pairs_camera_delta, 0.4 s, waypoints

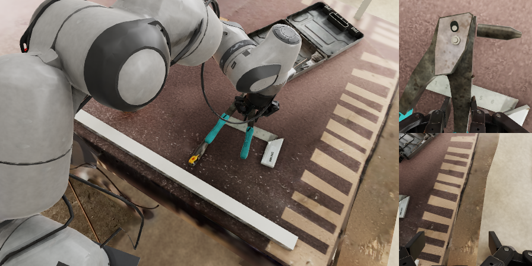R 517 89 526, 10 5 99, 94 32 -11, 88. L 166 -51 961, -7 48 87, 99 12 2, 32. Camera 854, 7 -51 -86

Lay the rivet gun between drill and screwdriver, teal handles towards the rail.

R: grip=+1 | L: position x=-138 y=-41 z=-11 rotation rx=-1.6 ry=+2.3 rz=+4.5 grip=-31
